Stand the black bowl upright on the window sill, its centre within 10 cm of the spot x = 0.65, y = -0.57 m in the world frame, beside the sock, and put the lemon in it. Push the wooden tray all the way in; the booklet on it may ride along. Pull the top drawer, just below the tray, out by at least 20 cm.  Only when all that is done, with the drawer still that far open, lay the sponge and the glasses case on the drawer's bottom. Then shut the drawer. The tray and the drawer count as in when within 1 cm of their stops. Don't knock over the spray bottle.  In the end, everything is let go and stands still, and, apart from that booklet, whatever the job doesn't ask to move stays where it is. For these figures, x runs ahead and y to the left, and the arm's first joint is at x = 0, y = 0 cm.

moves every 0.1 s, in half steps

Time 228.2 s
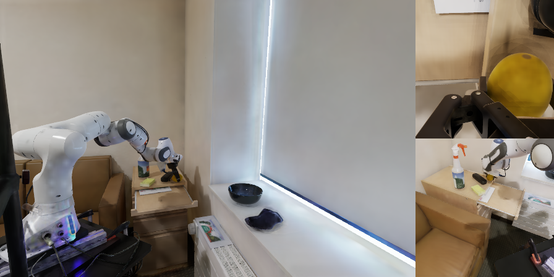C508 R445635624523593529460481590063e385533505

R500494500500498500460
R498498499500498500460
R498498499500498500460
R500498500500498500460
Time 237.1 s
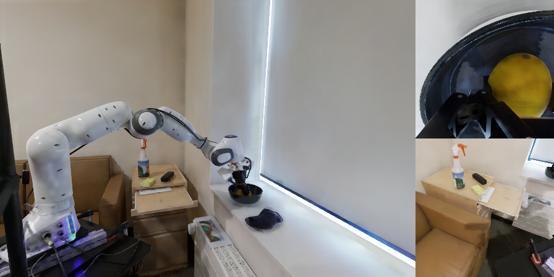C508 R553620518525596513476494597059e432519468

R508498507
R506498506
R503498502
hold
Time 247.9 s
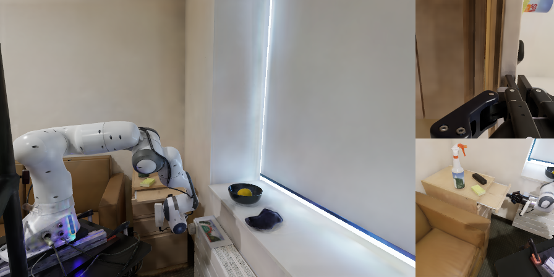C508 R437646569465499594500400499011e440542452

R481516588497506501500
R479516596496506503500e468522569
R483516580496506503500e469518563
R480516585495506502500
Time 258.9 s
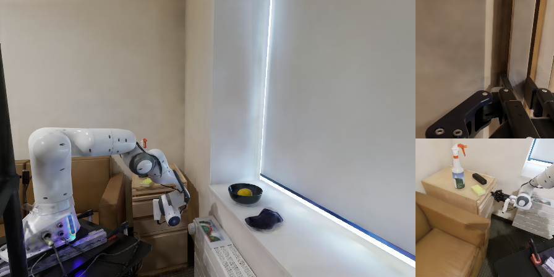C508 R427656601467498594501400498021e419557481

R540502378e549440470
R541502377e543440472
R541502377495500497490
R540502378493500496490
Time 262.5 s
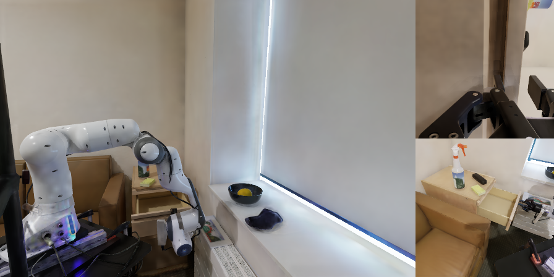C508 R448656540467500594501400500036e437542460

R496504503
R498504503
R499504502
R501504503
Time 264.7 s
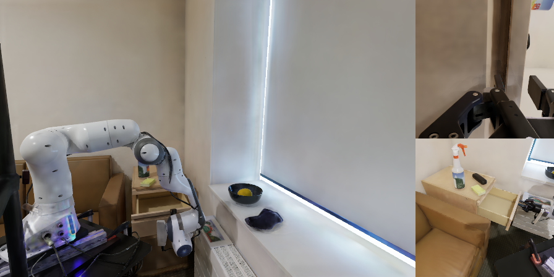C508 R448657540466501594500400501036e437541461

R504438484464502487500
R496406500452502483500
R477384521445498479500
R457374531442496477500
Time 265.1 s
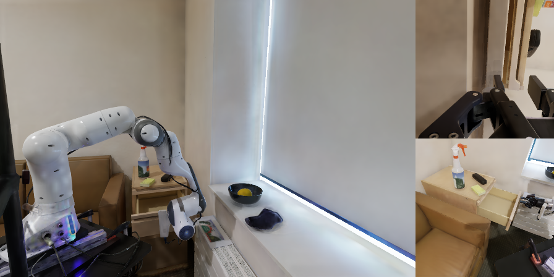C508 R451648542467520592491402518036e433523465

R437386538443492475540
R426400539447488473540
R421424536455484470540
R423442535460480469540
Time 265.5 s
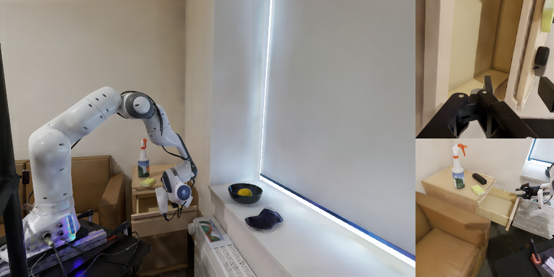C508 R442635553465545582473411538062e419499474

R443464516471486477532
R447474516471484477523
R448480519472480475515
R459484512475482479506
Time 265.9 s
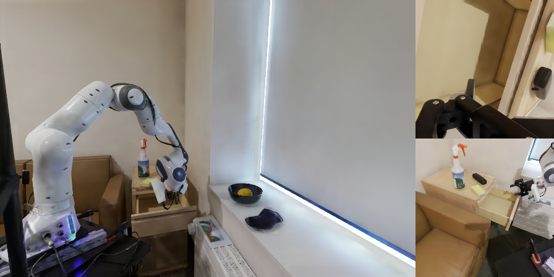C508 R435631559464557574460419543090e409491478

R454478525474480476500
R451474535473478474500
R464476528479482477500
R461474538478480474500
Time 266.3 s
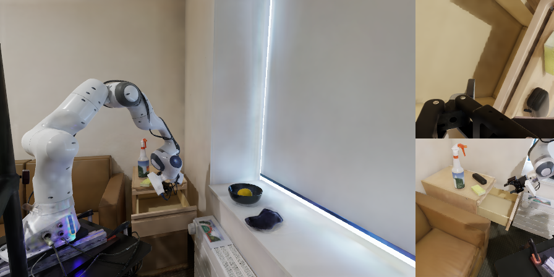C508 R426628567462568562445429544089e400487482

R460474539475478470500
R472478530478484474500
R467476539479482472500
R465474542477480471500
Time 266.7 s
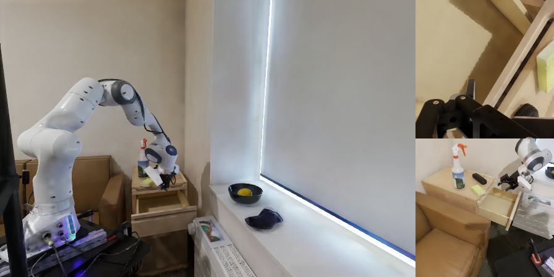C508 R418626575464578551432441543089e392486485

R477478533480484475500
R473474540482484471500
R470474545481480469500
R480478537483484472500
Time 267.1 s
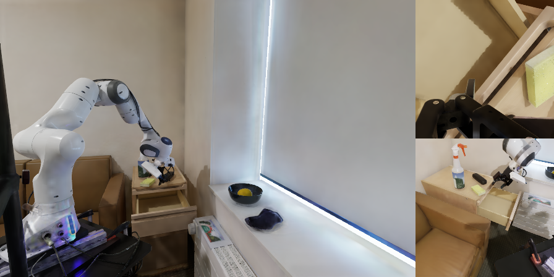C508 R411623582468586539420453539089e383486489

R475476545482484471500
R472476551481482469500
R482482540483484472500
R474484550483482472500
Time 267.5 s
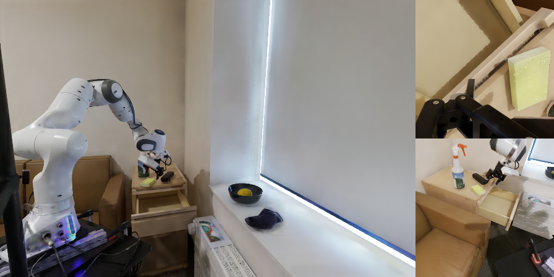C508 R405619588475592530412466533089e375486491

R472488555482480471500
R483492548484484475500
R482492549484484475500
R486494545485484478500
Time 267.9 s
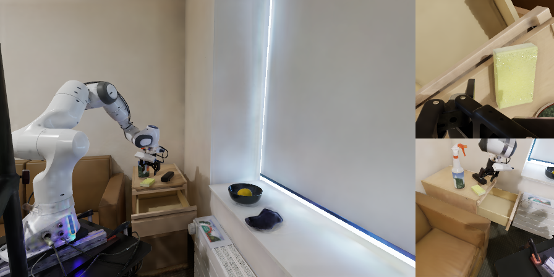C508 R399616596484597520406479525089e367488494

R490494543485486478500
R492496539488488480500
R497498535489490483500
R501500528492492486500
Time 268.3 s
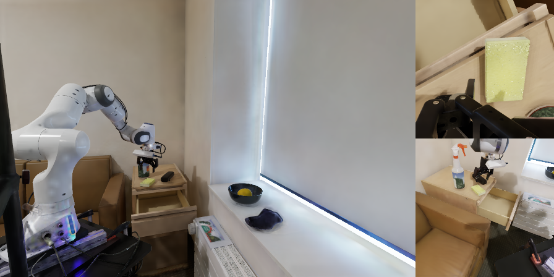C508 R394615602492599512402490517089e362493496

R505500524493494487500
R507498520493496487500
R506498517492498489500
R504498518494498490500
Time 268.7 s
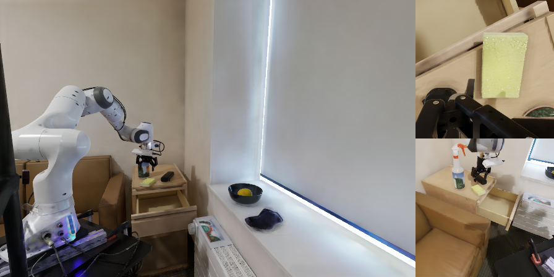C508 R392614604495599509401494514089e360496498

R505498519494496490500
R508500514496498491500
R513500510497500494500
R515502506498502495500
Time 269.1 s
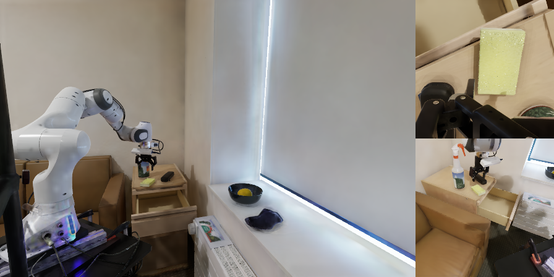C508 R391614606497600507401496512089e359497499

R517502503
R516502500
R515500502
R511500501
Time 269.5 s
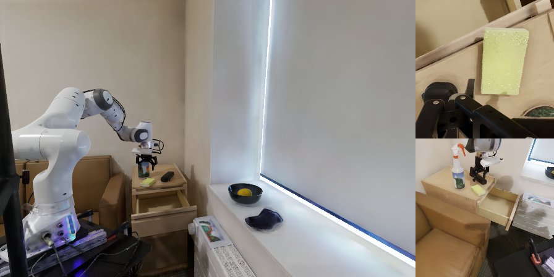C508 R392614606499600507401498512089e359498499

R508500502
R504500500
hold
hold
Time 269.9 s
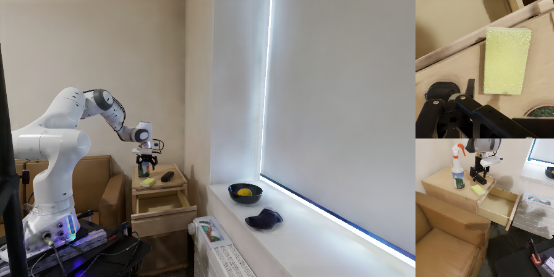C508 R393614606500600507401499513089e359498499

hold
hold
hold
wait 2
R497530505500502500500
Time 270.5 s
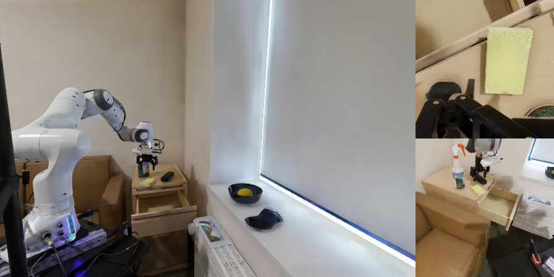C508 R393614606500600507401499513089e359498499

R496560507
R498566508501504498500
R499578513
R499576518504504497500
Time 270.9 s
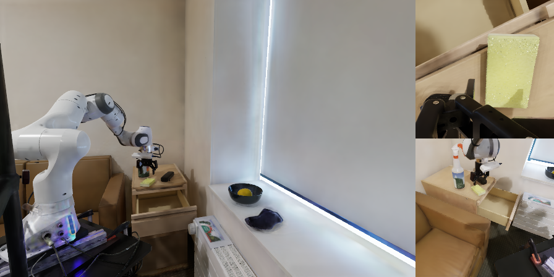C508 R393623605501600505401500514089e359503501

R498568520504504500500
R497556521506504501500
R497546521506504501500
R498536520506504501500
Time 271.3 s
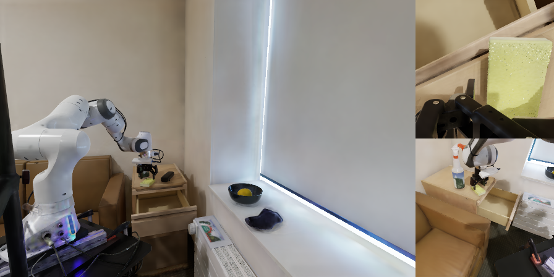C508 R393632606503600504401502515089e359509503

R496530519505504503500
R495526518507504504500
R496518516507504504500
R497518514507502504500
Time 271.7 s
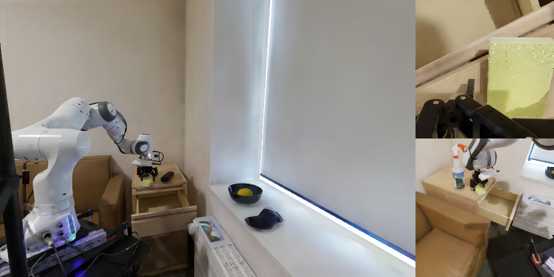C508 R393635607503600504401502515089e360513504

R497518514507502504500
R495516513505502503500
R495514513505502503500
R495512513505502503500
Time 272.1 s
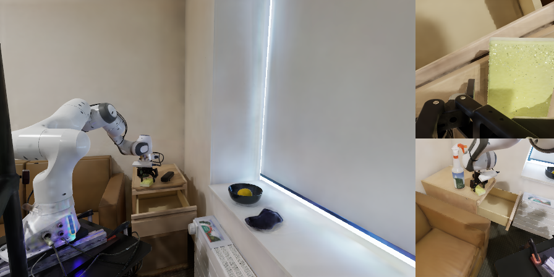C508 R394637607503600504401502515089e360514505

R495510513505502503500
R496508511507502504500
R496506511507502504500
R496504511505502503500
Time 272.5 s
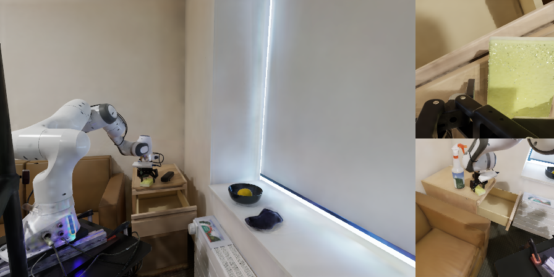C508 R394638607503600505401502515089e360515505

R495504509505502503500
R495504509505502503500
R496504507
R498502503
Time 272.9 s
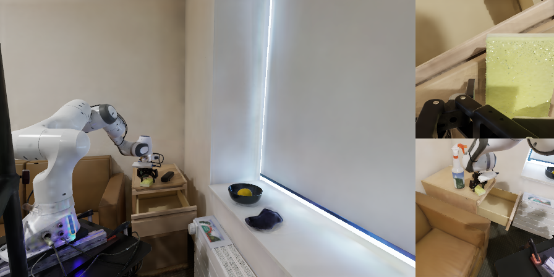C508 R393638608502600506401501517089e360515505

hold
hold
hold
hold
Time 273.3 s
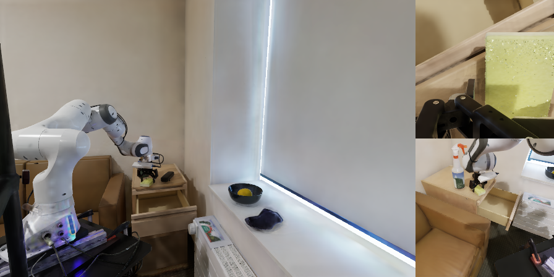C508 R393638609502600507401500516089e360515505

hold
hold
hold
hold
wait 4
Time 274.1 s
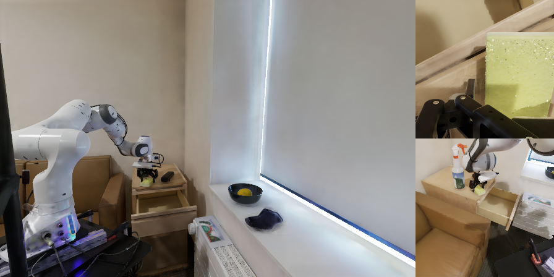C508 R393638609501600507401500516089e360515505

R501500498500500500460
R501500498500500500460
R501500498500500500460
R501500498500500500460
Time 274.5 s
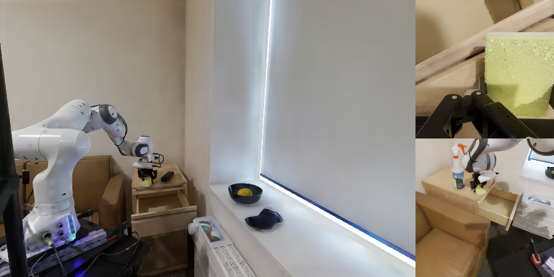C508 R393638609501600507401500516062e360515505

R501500498500500500460
R499500497500500500460
R499500497500500500460
R499500497500500500460
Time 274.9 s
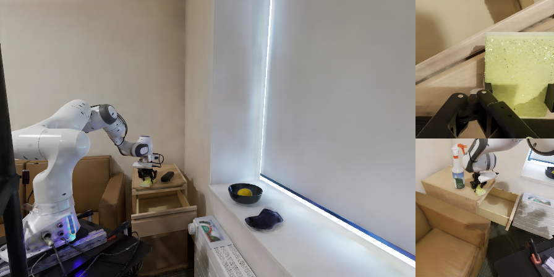C508 R393639608502600507401500516058e360515505

hold
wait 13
R505472491500502500490
R512444479500504500490
R525446455500510500490
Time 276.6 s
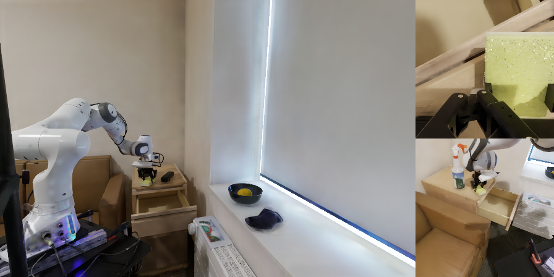C508 R393636607501600507401500517058e360512504

R538456432500514500490
R549472413498516499490
R540486424498512499490
R540490424499512497490
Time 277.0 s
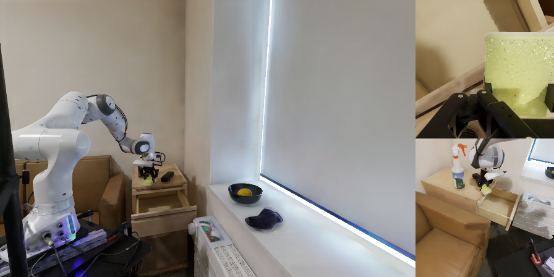C508 R399632597500600507403499524058e360503501

R541490422499514497490
R547490416499516497490
R537488434499512497490
R540488433501514498490
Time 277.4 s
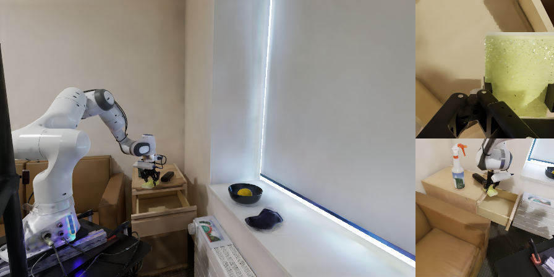C508 R405633586501600506405499530058e360497499

R541490431501516498490e513458477
R548494422502518497490
R540494440501514498490
R531520457503514499490
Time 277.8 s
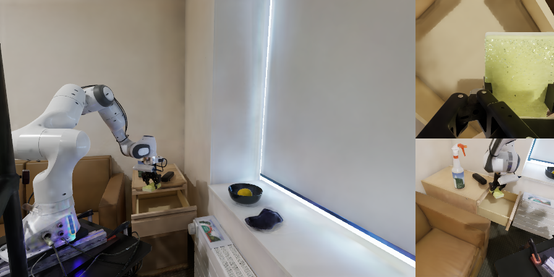C508 R410634575503600505407501537058e362493497

R523544476503514502490
R519566486504514500490
R519586499503510499490
R520600513501508498490
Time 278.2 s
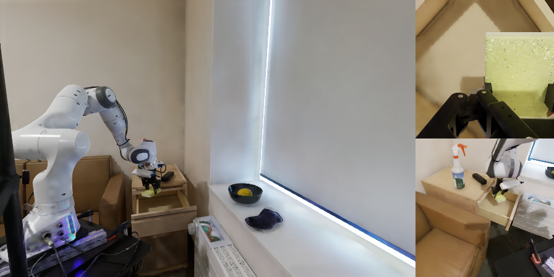C508 R410642569502600505409500542058e363495498

R519608524
R520586534
R520590538
R520592543
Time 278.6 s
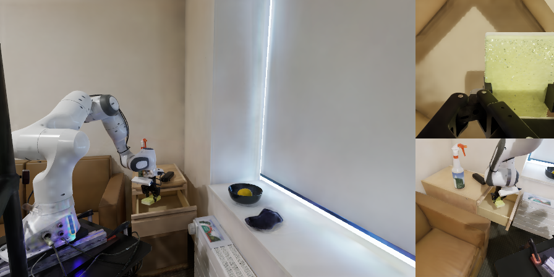C508 R410654569503600504410501543058e365504502

R517602544
R519586540
R519592545
R517590548505502498490
